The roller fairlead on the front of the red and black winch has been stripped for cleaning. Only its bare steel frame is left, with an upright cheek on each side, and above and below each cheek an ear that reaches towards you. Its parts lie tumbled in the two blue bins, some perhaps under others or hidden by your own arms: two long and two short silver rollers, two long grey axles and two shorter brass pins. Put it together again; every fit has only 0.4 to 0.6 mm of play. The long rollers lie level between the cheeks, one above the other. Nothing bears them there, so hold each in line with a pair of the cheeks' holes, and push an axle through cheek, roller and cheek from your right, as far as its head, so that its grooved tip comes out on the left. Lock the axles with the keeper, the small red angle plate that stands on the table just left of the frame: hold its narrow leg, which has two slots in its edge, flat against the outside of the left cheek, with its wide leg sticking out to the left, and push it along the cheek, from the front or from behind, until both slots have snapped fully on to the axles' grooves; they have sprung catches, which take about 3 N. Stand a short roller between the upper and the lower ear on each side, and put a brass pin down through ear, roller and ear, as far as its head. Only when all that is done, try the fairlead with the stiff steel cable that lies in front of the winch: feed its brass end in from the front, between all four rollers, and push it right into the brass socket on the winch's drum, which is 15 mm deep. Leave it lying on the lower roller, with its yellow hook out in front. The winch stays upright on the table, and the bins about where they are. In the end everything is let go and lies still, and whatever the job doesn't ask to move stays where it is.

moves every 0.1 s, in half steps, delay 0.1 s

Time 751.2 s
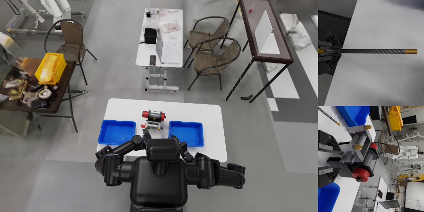C561 R528846373450534580585500553027e620776285 L486882351503599489598499522013e417792314

L470472537494564502490e508450590
L480460549498550502490e508448584
L484450547500538502490
L501430530500516502490
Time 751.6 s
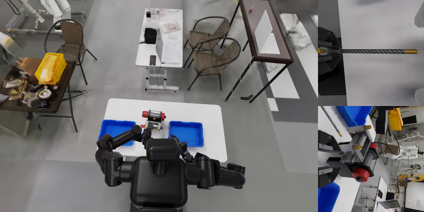C561 R528846373450534580585500553027e620776285 L482876355498599484598499481013e417784328

L511414519500496502490
L515444519e487466527
L507480528e496462536
L495494522
